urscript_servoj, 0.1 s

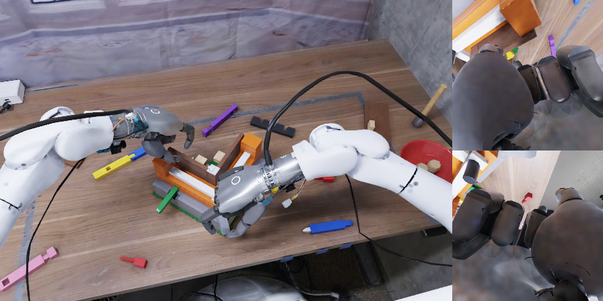R joints -35 -48 -38 -110 -17 40 42, 327 33 153, -27 31 -91, -47 -87 -16, 24, tips -31 -141 247, -30 -175 249, -8 -135 151, 11 -139 143, 32 -146 135. L joints 14 54 49 -95 20 -27 -37, 539 86 173, -12 -25 -96, 79 -61 6, 26, tips -21 149 240, -20 182 239, 0 141 147, 18 144 139, 35 150 128. Camera 48 86 883, 55 -12 -83, -21 -98 0
servoj([-0.6184, -0.8384, -0.6584, -1.9116, -0.2998, 0.6909, 0.7256]) # right
rq_move(190) # right
set_thumb([-0.031, -0.141, 0.247]) # right
set_index([-0.030, -0.175, 0.249]) # right
set_middle([-0.008, -0.135, 0.151]) # right
set_ring([0.011, -0.139, 0.143]) # right
set_little([0.032, -0.146, 0.135]) # right
servoj([0.2433, 0.9477, 0.8465, -1.6529, 0.3486, -0.4750, -0.6481]) # left
rq_move(185) # left
set_thumb([-0.021, 0.149, 0.240]) # left
set_index([-0.020, 0.182, 0.239]) # left
set_middle([0.000, 0.141, 0.147]) # left
set_ring([0.018, 0.144, 0.139]) # left
set_little([0.035, 0.150, 0.128]) # left

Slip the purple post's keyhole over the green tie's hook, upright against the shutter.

rq_move(189) # right
servoj([0.2283, 0.9595, 0.8343, -1.6767, 0.3246, -0.4644, -0.6735]) # left
rq_move(177) # left
set_index([-0.020, 0.181, 0.239]) # left
set_ring([0.018, 0.145, 0.138]) # left
